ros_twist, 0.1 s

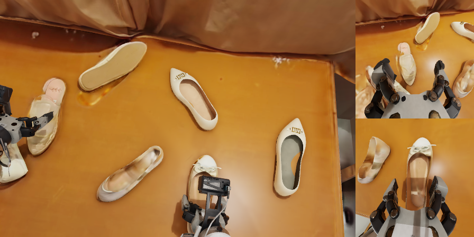R 358 4 59, 52 45 -72, 42 -88 -24, 87. L 314 483 173, 82 22 -53, 25 -97 0, 104. Camera 225 -7 911, 32 20 -92, 52 -85 0

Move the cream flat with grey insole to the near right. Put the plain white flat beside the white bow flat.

right_twist: {linear: {x: 0.048, y: -0.049, z: 0.057}, angular: {x: -0.16, y: 0.11, z: -0.01}}
right_gripper: {position: 0.089}
left_twist: {linear: {x: -0.002, y: -0.116, z: -0.018}, angular: {x: 0.03, y: -0.02, z: -0.29}}
left_gripper: {position: 0.102}
